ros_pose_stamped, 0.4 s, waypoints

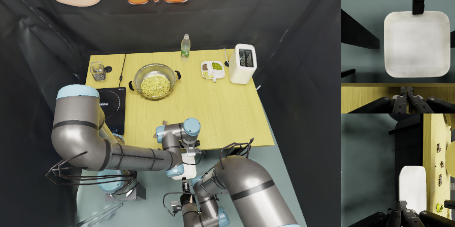R 5 -36 -4, 82 3 -57, 57 3 82, 3. L 170 -64 51, 0 0 -100, 0 100 0, 4. Camera -149 46 1096, 46 -2 -89, -6 -100 0
right_pose: {position: {x: 0.0051, y: -0.0358, z: -0.0043}, orientation: {x: 0.613, y: 0.639, z: 0.333, w: 0.324}}
right_gripper: {position: 0.0026}
left_pose: {position: {x: 0.1696, y: -0.0636, z: 0.0511}, orientation: {x: 0.000, y: 1.000, z: -0.001, w: 0.001}}
left_gripper: {position: 0.0043}

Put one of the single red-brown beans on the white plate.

right_gripper: {position: 0.0000}
left_pose: {position: {x: 0.1397, y: -0.0582, z: 0.0482}, orientation: {x: 0.000, y: 1.000, z: 0.000, w: 0.001}}
left_gripper: {position: 0.0001}
